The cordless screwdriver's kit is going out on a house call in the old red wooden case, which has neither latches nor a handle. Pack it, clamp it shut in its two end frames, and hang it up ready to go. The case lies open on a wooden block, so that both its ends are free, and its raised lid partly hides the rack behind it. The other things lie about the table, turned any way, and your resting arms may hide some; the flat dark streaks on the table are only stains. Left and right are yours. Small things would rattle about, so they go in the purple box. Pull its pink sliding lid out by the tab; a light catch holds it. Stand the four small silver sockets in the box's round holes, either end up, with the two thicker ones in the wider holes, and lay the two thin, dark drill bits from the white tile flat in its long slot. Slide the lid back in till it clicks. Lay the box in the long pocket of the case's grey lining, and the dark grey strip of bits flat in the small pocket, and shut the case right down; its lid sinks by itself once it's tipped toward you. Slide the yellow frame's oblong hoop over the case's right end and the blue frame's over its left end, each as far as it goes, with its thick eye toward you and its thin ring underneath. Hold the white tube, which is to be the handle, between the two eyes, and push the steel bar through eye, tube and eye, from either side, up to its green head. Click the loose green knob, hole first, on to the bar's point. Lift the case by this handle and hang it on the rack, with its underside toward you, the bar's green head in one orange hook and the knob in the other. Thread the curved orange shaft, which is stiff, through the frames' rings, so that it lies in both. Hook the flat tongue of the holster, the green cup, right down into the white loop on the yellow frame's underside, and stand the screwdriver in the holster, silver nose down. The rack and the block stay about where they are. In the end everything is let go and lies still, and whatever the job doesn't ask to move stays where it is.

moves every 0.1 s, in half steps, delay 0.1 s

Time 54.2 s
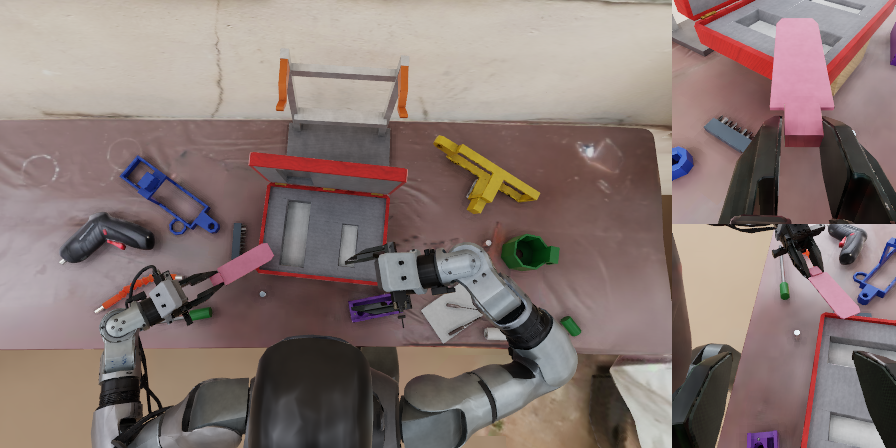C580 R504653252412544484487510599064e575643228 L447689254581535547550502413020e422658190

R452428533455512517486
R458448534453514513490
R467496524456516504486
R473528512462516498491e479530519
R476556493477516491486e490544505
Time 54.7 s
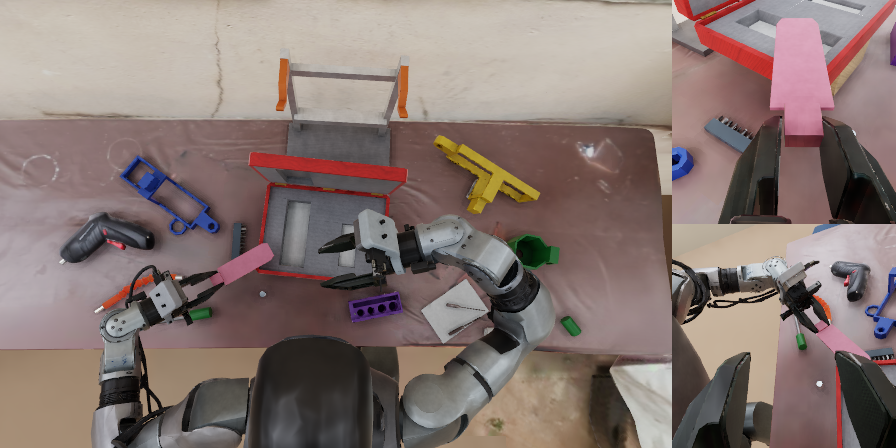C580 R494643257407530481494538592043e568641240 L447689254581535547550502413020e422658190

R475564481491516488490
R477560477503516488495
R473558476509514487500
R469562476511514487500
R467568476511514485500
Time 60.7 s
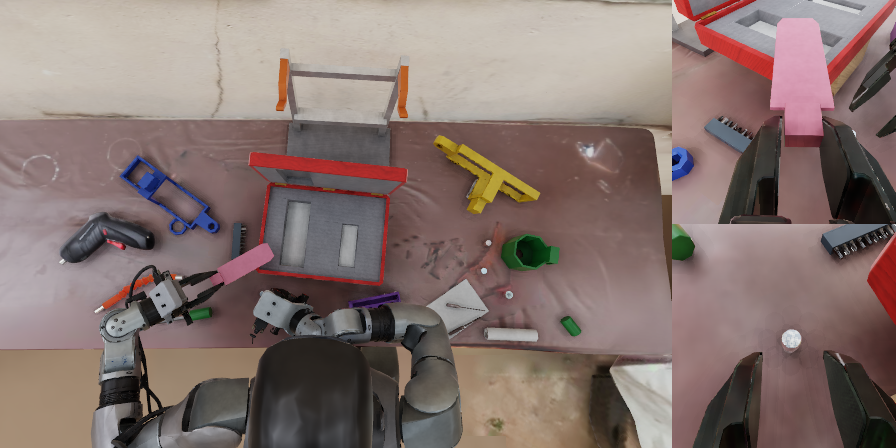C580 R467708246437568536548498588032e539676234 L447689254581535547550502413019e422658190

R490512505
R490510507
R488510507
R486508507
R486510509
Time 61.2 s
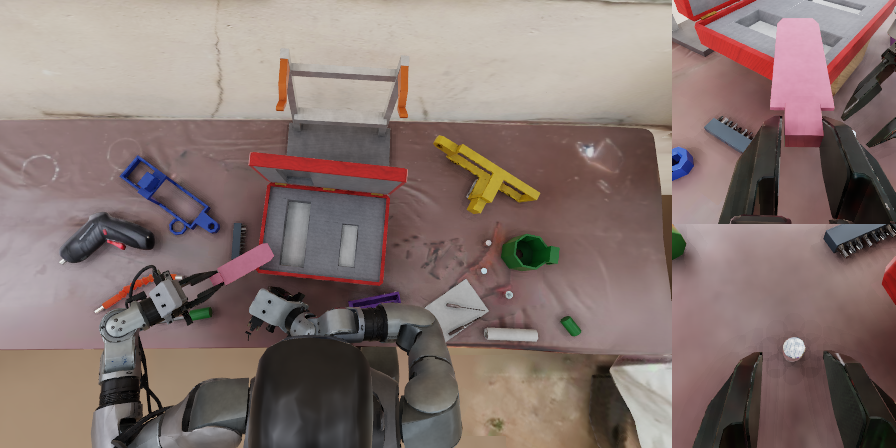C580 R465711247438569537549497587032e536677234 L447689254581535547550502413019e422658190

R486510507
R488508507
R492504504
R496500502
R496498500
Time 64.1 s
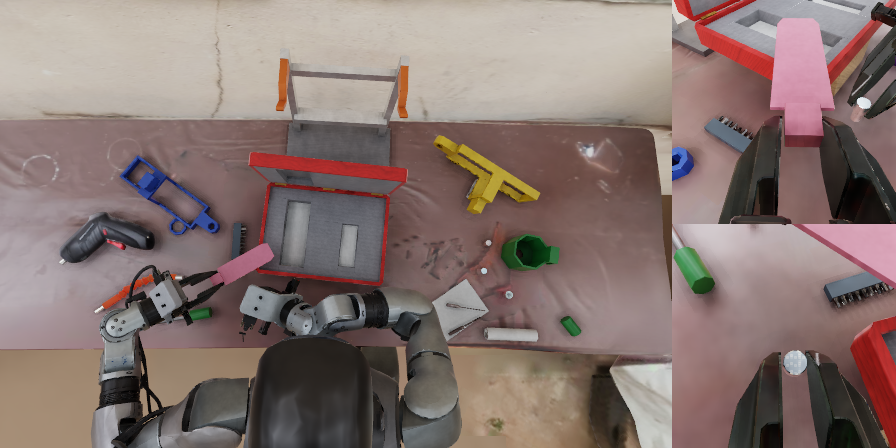C580 R463698249432567528534496594007e536671241 L447689254581535547550502413019e422658190

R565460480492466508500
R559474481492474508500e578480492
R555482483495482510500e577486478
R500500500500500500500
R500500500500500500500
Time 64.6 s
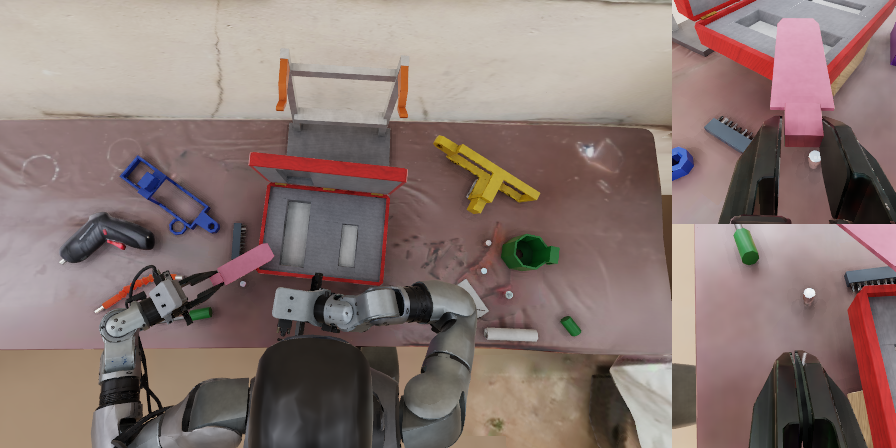C580 R475692245425566510515502599000e549665243 L447689254581535547550502413019e422658190

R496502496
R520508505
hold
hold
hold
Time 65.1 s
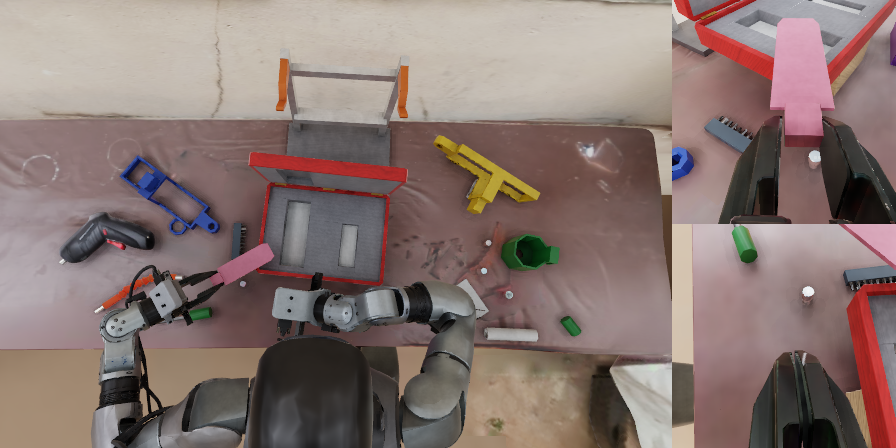C580 R474693245426566509514502599000e548666243 L447689254581535547550502413019e422658190

hold
R482500503496508494500 L491500511500492498490
R460500504489514489500 L479498521500486498490
R450512501485520479500 L470498532500478498490
R450524501482528473500 L464500536500476498490
R462536500482534473514 L468500532500478500490
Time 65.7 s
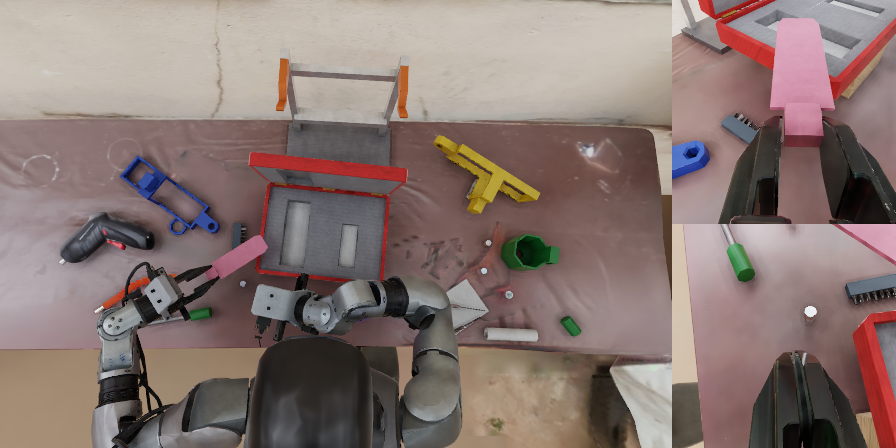C580 R466692245430570512523506597000e538667245 L444689258577534554556502417019e422659191

R478548501484536471511 L472500528500482500490
R484544505491540476518 L483500515498490500490
R484536503495540482511 L490500509
R486530507499536486517e460524462 L496500502
R488524509503530490512e466522464
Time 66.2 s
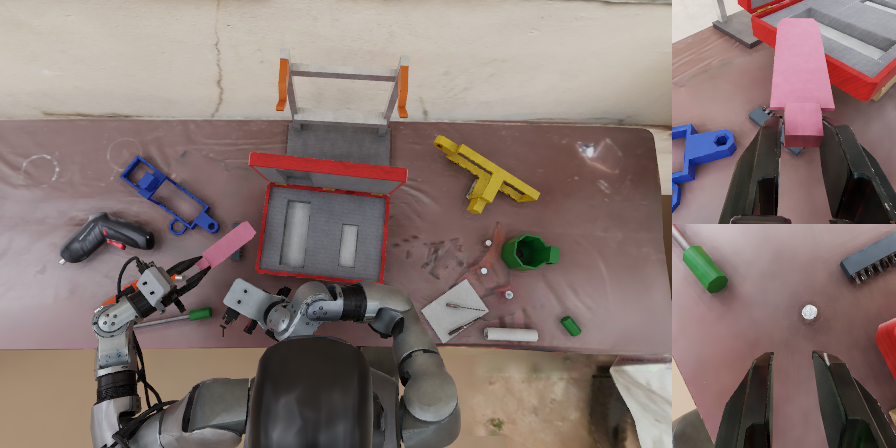C580 R460699245447581523550508586022e524670242 L440689262572535560563502423019e422659192

R491516513508524492506
R499512518510518491500
R497510510508514494500
R496512506508512496500
R494512504508514496500
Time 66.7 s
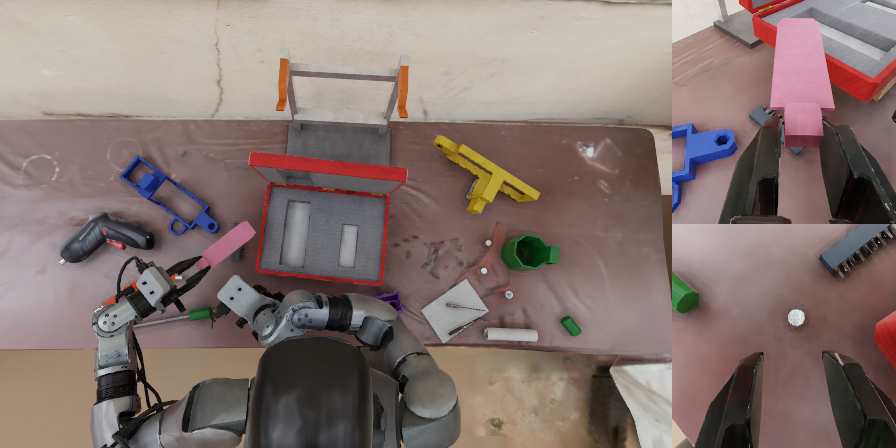C580 R458702248456583534564502577031e519672237 L440689262572535560564502423019e422659193

R494512504508514496500
R494508502506508498500
R498506500
R498502496
R498502494
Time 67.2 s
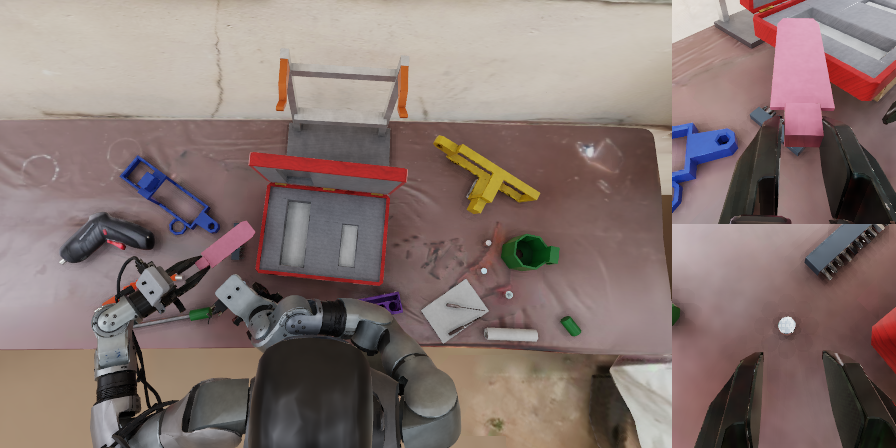C580 R458704249460582541570498572031e517673235 L440689262572535560564502423019e422659193

R498502494
R498502494
R498500494
R498500494
R498500494
R498500494
R498500494
R498500494
R498500494
R498500494
R498500494
R498500496
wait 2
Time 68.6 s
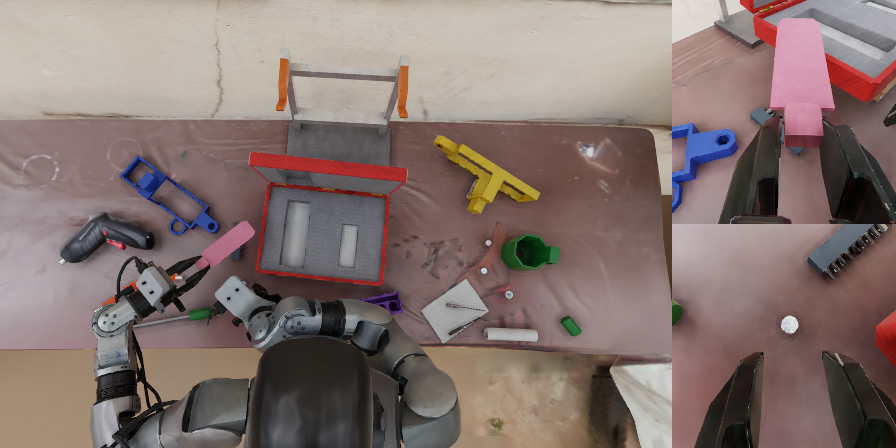C580 R457704249460582541569498572031e517673235 L440689262572535560564502423019e422659193

hold
R498504502
R494510504
R494514506
R494514508
R492512508
R493512510
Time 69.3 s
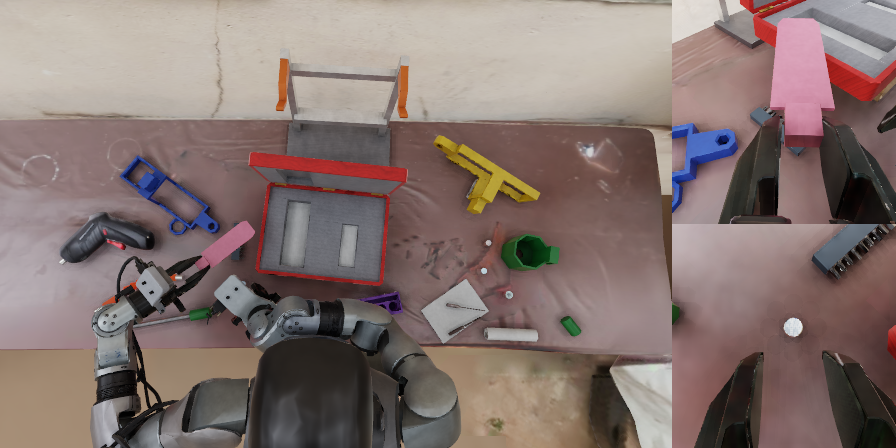C580 R456706249460582540569498573031e517673235 L440689262572535560564502423019e422659193

R494508508
R494508508
R492510508
R492512508
R493512510
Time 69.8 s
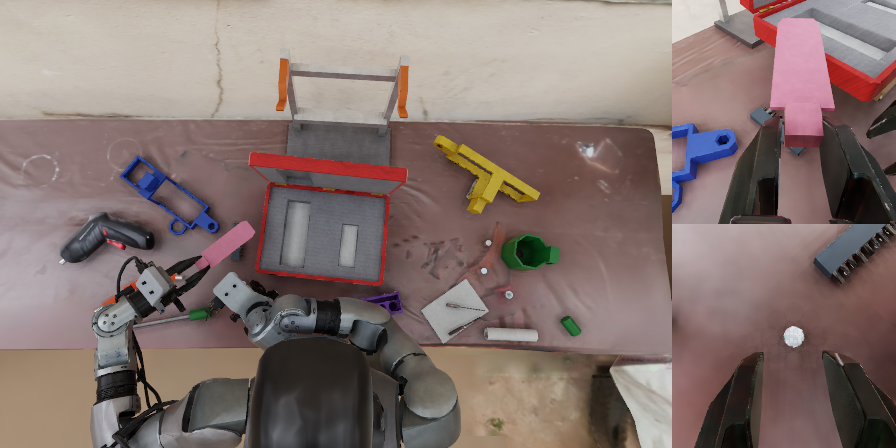C580 R455709251460582540569498572031e516672235 L440689262572535560564502423019e422659193

R493512510
R496508508
R496508508
R494508508
R495512510
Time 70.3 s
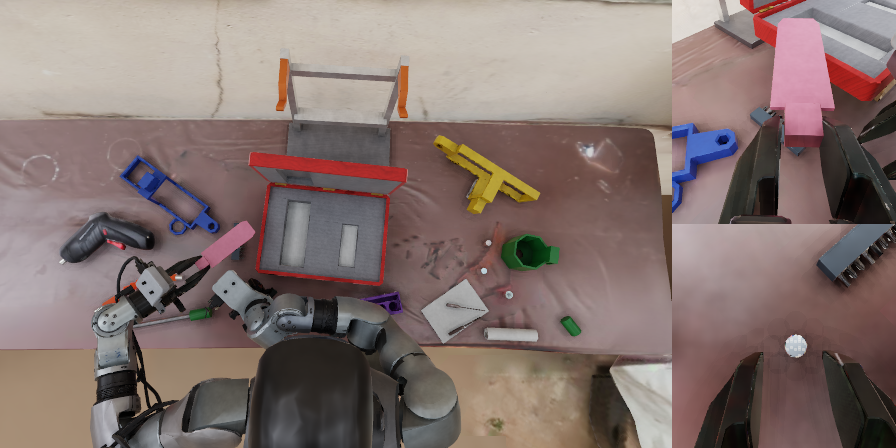C580 R454711252460582540569498572031e515672236 L440689262572535560564502423019e422659193

R493512510
R492510508
R496504506
R498500506
R498498504
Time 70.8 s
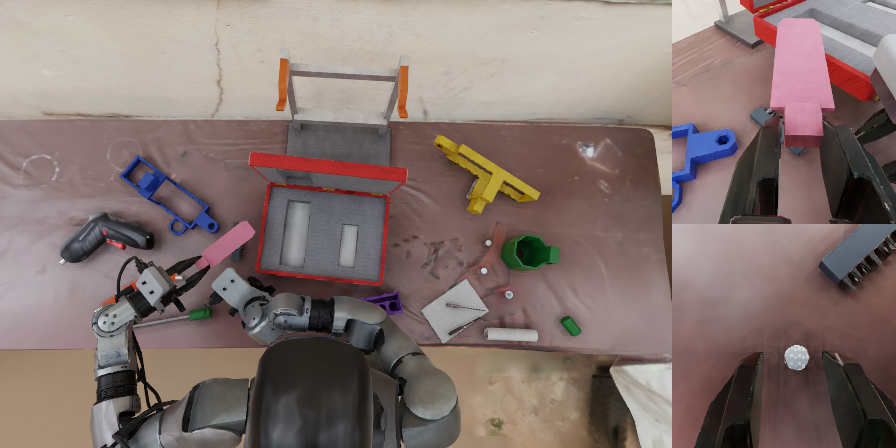C580 R453713253460583540569498572031e514671236 L440689262572535560564502423019e422659193

R500498504
R500498504
R500498504
R500498504
R500498504
R500498504
R498498504
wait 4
R500500500500500498468
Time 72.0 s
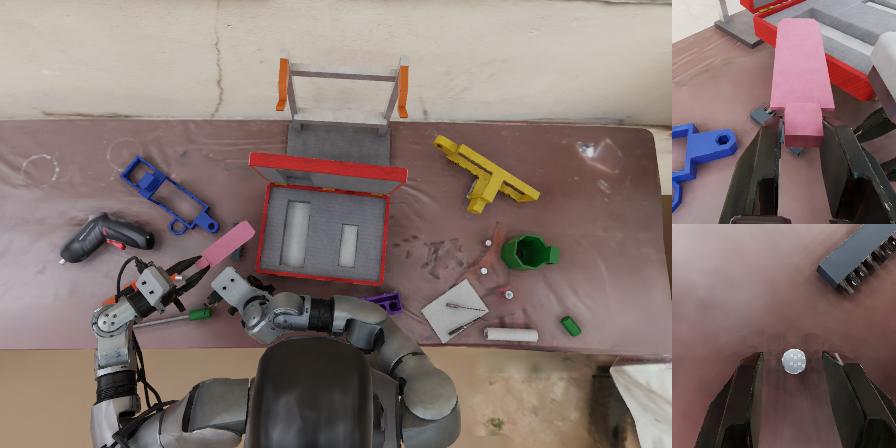C580 R453713254460582541569498572031e514671236 L440689262572535560564502423019e422659193

R500500500500500498468
R500500500500500500482
R502500498500500500489
R500500498500500500489
R502500500500500500489
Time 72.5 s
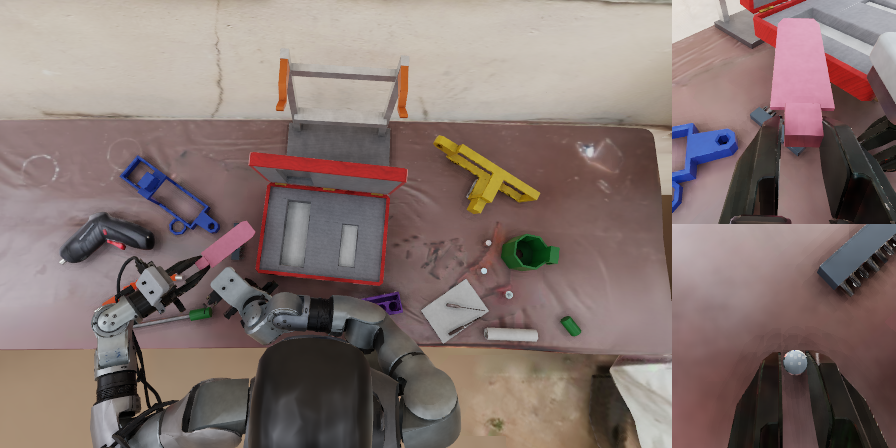C580 R453713254460582541569497572012e514671236 L440689262572535560564502423019e422659193

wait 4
R502480496
R502460492500498502490
R515454483494484502490
R531460474492470500490
R547468473492460498490
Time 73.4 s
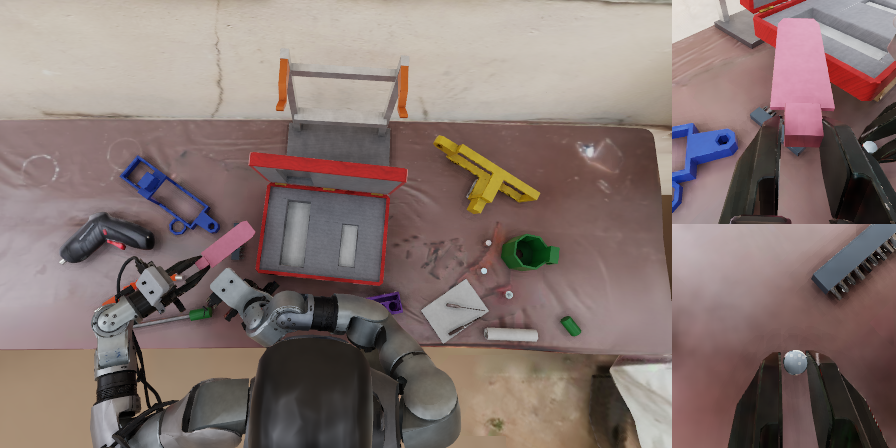C580 R455708253458582540566497575012e516671237 L440689262572535560564502423019e422659193

R546470465490456499490
R554476469490454501490
R556478471490452503490
R563482476494454506490
R565482478498454508490
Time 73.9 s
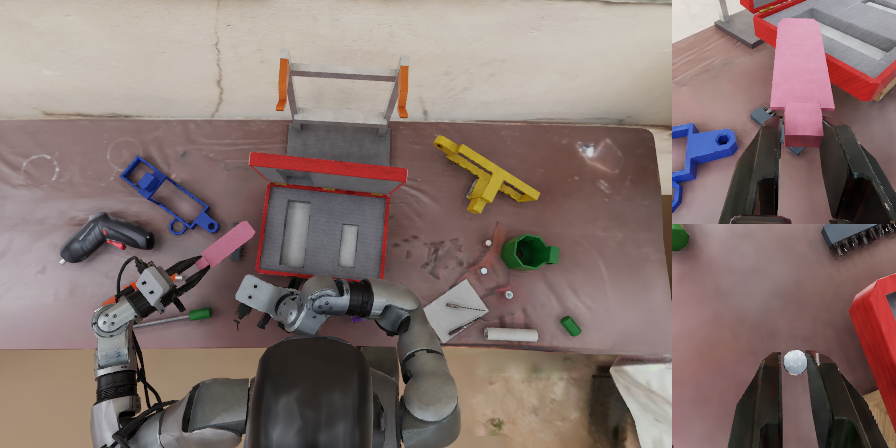C580 R467703248450584520539501592012e530669243 L440689262572535560564502423019e422659193

R569486480503454510490
R571488484505456512490
R575492486509458512490
R571494484511462511490e609446484
R551496483508470508490
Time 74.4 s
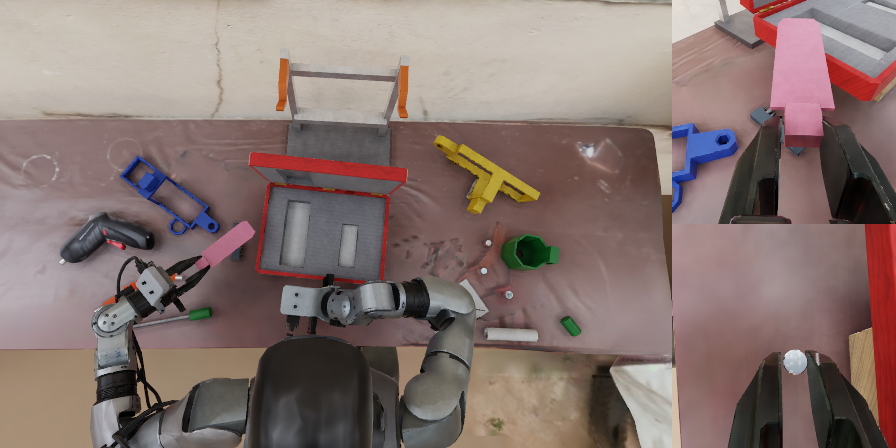C580 R485702245442581504508501600012e551663243 L440689262572535560564502423019e422659193

R545492477504472508490
R557492481504474506490
R575496486506476502490
R571492482504478502490
R561488483504480500490
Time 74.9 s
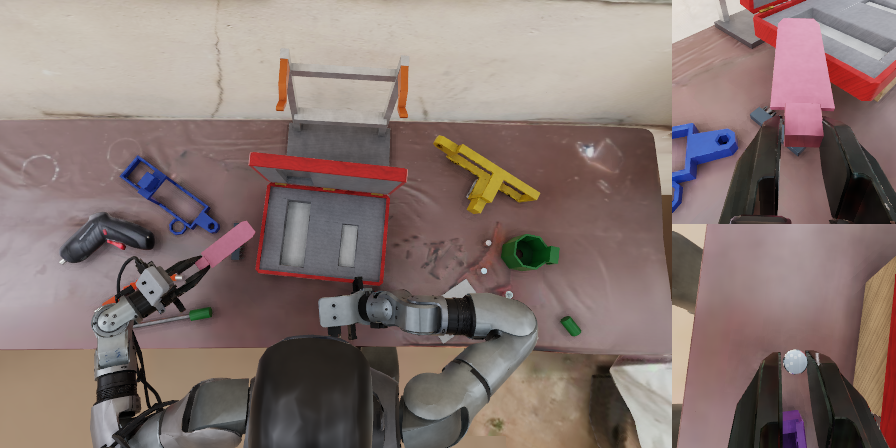C580 R500702241441580496490498599012e568651236 L440689262572535560564502423019e422659193

R557492489502486498490
R540494492502490498490
R532498494500492500490
R532504498500496498490
R534506500500498496490
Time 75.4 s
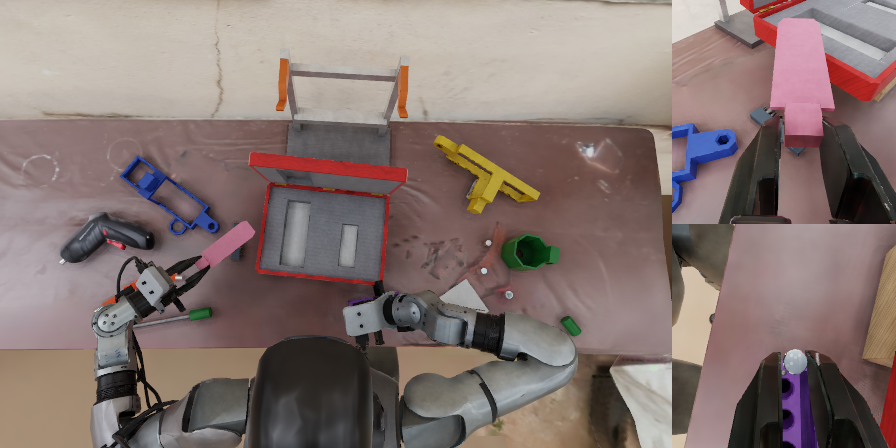C580 R510700239442581491480497598012e575642228 L440689262572535560564502423019e422659193

R528506500
R520504503
R512510503500500498490
R508514504
R510520503
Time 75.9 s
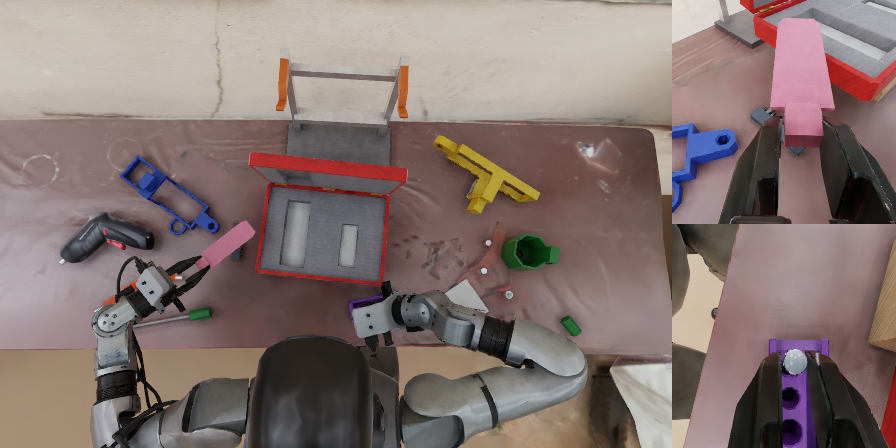C580 R514701238442581490478497598012e576639225 L440689262572535560564502423019e422659193

R510520503
R508516504
R508510504
R508506504
R508506506
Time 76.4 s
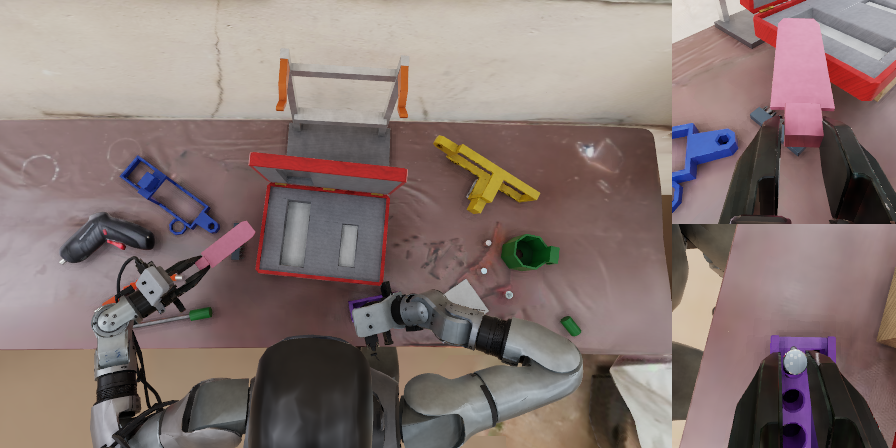C580 R514704238443581489478497597012e576641226 L440689262572535560564502423019e422659193

R508504504
R506504504
R506504504
R506504504
R508504504
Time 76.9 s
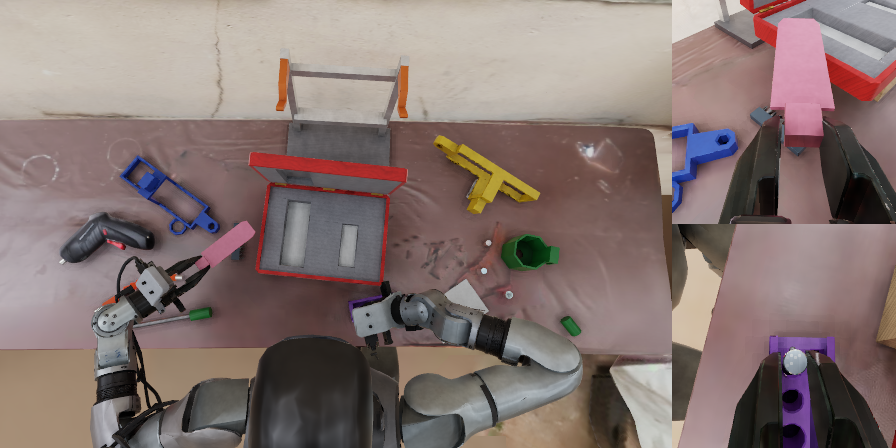C580 R514704238442581489478497597012e576641226 L440689262572535560564502423019e422659193

R508504504
R508504504
R508504504
R508504504
R508504504
R508504504
R508504504
R508504504
R504502502
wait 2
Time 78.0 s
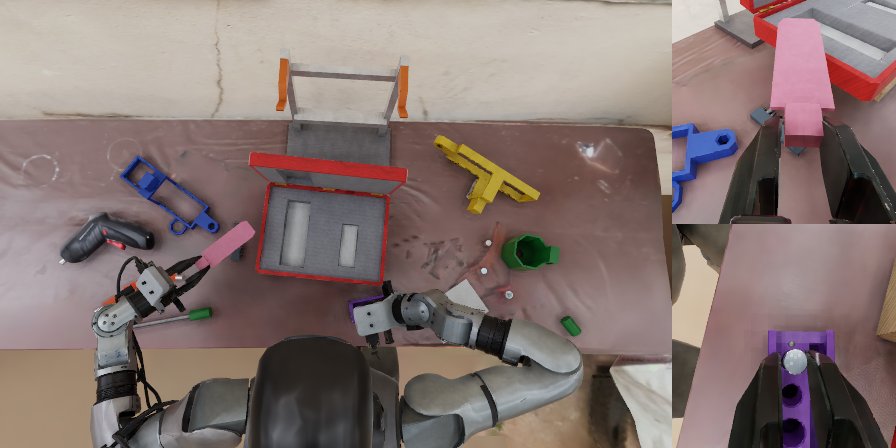C580 R515704239443582490479497598012e576641225 L440689262572535560564502423019e422659193

hold
R502504500
R502508502
R502508502
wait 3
R498506500
R500512500
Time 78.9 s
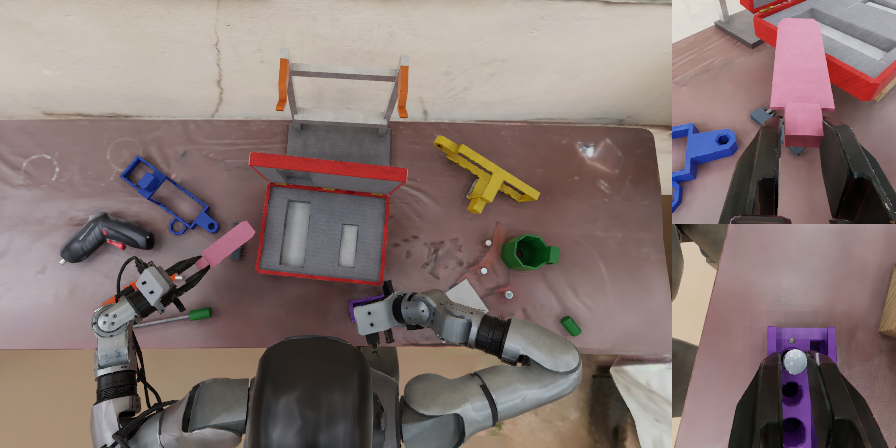C580 R515705239443582490479497598012e576642226 L440689262572535560564502423019e422659193

R500514500
R500516502
R500510502
R502506502
hold
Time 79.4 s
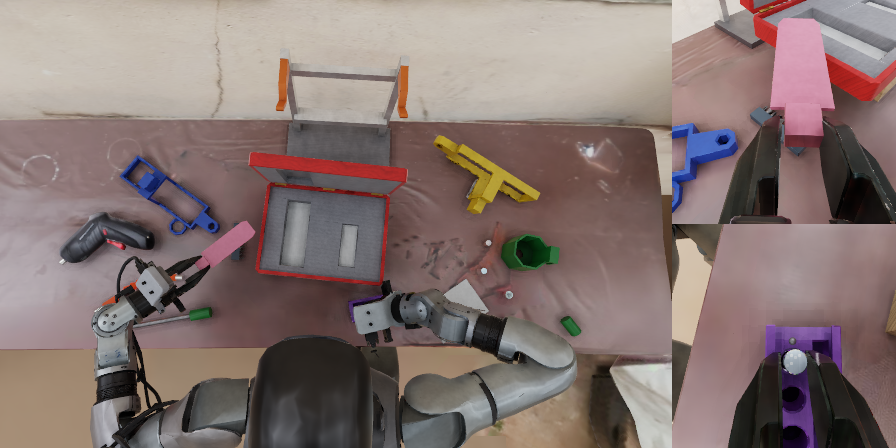C580 R515708239443582490479497598012e576644226 L440689262572535560564502423019e422659193

hold
hold
hold
R502500500500500498514
R500500500500500498507
hold
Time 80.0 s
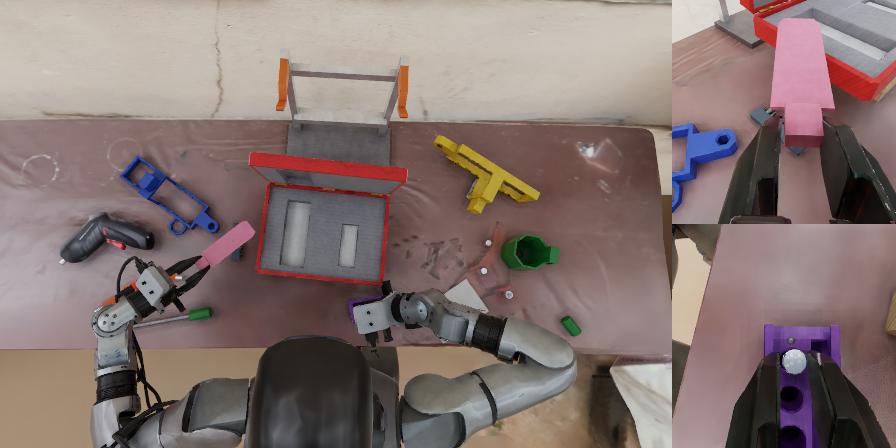C580 R515708239443582490479497598017e576644226 L440689262572535560564502423020e422659193

hold
hold
hold
hold
hold
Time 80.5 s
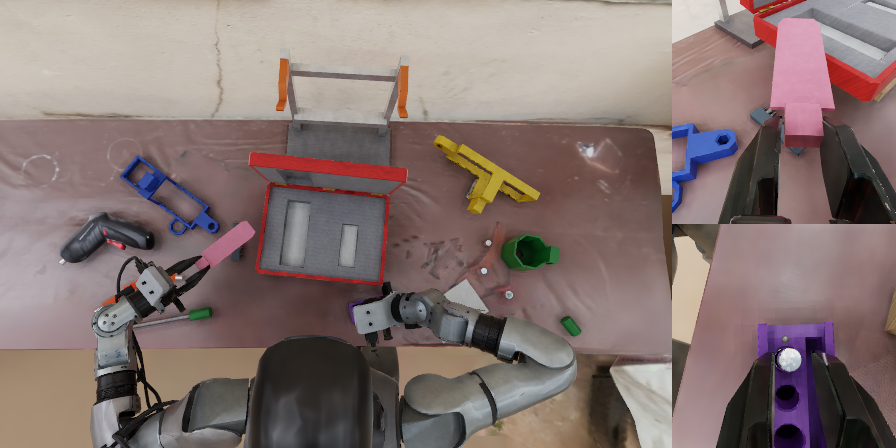C580 R515708239444582490479497598019e576643226 L440689262572535560564502423020e422659193

hold
R506480498500500498500
R510460495500500494500
R535456490494508494500
R555466483486516495500
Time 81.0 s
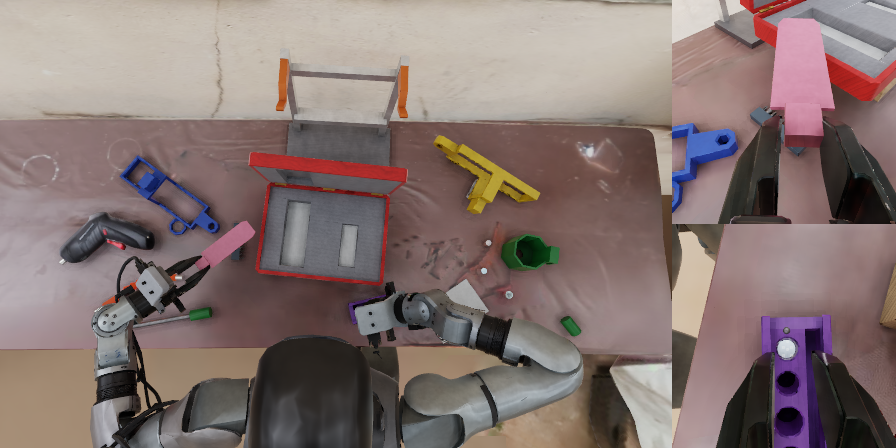C580 R517705239446584491479498598019e576640225 L440689262572535560564502423020e422659193

R547480485488516499500
R548486493490518501500
R558492497490520503500
R574496498490524499500
R574500504492526500500
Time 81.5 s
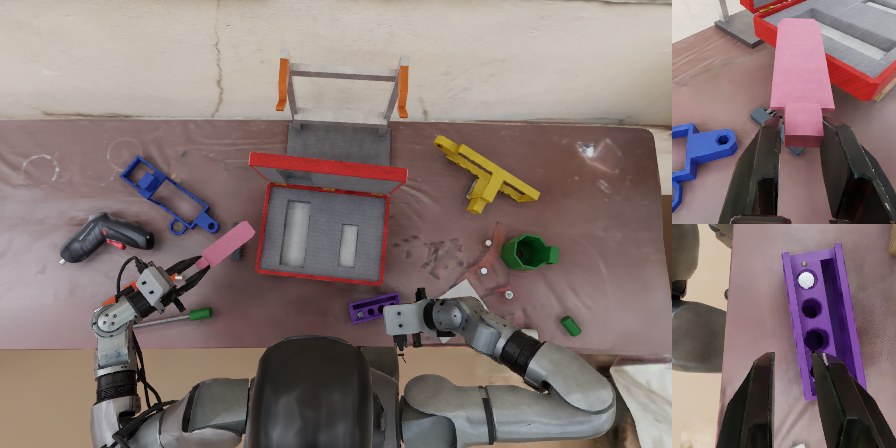C580 R531701237449586491493506600019e577628217 L440689262572535560564502423020e422659193

R577504512494528500500
R579506518496528500500
R581506519498530500500
R585506521502530500500
R585506523502530500500
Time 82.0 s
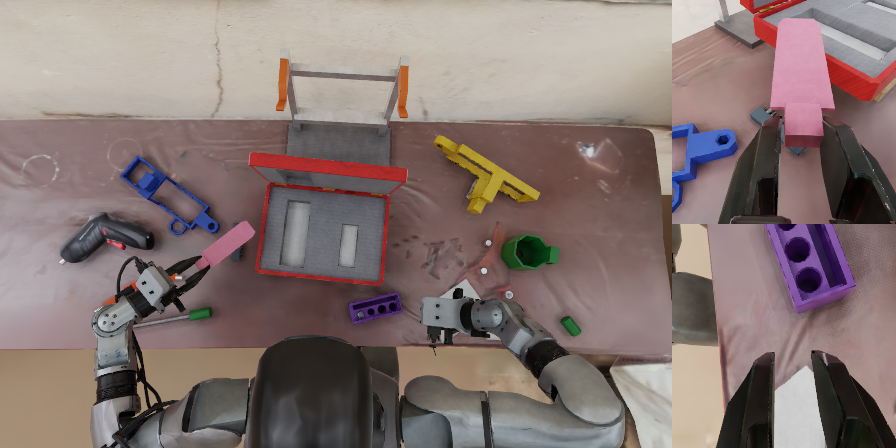C580 R547702239448585498512510599019e577624213 L440689262572535560564502423020e422659193

R587502523504530498508
R587500521504530498508
R589498519504530496505
R591496519504530496505
R595494517506532494505
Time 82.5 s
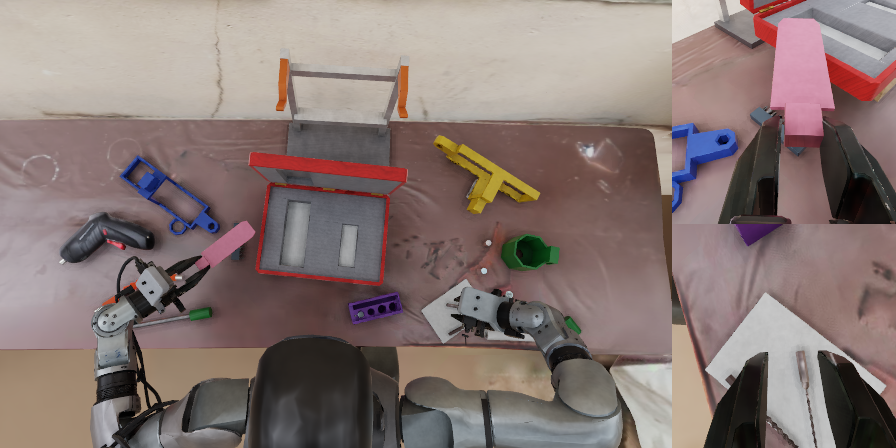C580 R564703242449586509532509594027e577626213 L440689262572535560564502423020e422659193

R595494515506530492500
R597494515505532488505
R595496513505532488505
R593494509503530486500
R582496505503526486500
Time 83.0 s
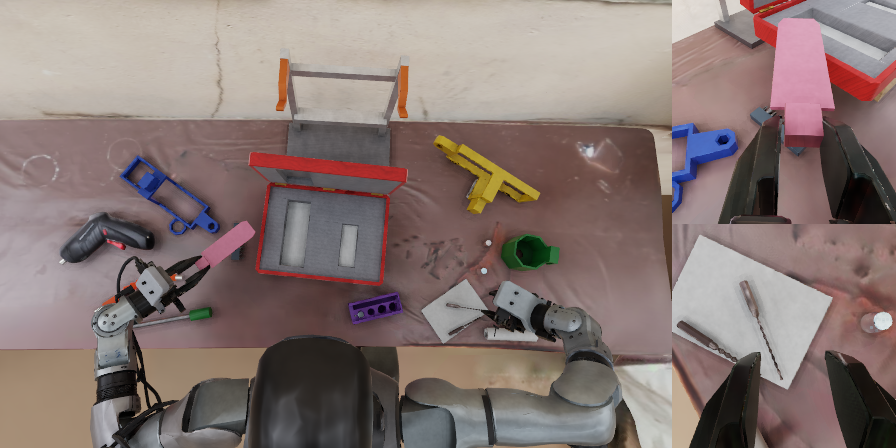C580 R581704245456587521551505586034e578630214 L440689262572535560564502423020e422659193

R570494502503524486500
R558496501503520488500
R552494501501516488500
R544496500501514490500
R540494498499512490500
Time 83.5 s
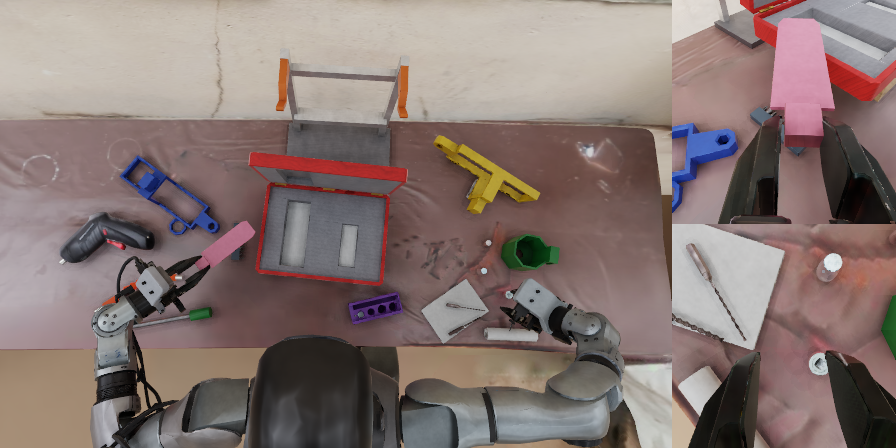C580 R591704246463589527562501578035e579633214 L440689262572535560564502423020e422659193

R536494496499512490500
R538496496499510490500
R536494496501510490500
R540494496501510488500
R532492496499508490500
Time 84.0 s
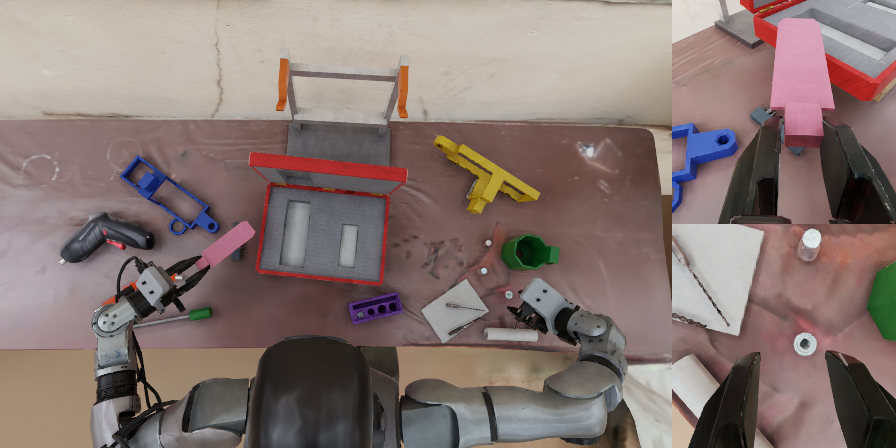C580 R595704246467590529566500575035e579635214 L440689262572535560564502423020e422659193

R528492496500508492500
R522492497500506494500
R520492497502504494500
R520494497502504494500
R518494497502502494500
